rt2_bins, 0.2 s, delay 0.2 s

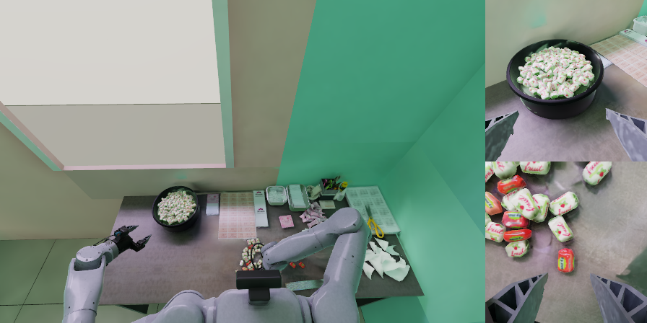R 207 -87 52, 0 -1 -100, 37 -93 0, 39. L 360 493 202, 70 -41 -58, -52 -86 -2, 83. Camera -56 46 1220, 63 -2 -77, -2 -100 1

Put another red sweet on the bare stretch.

0 128 128 123 128 128 128 155 128 128 128 128 128 128 0
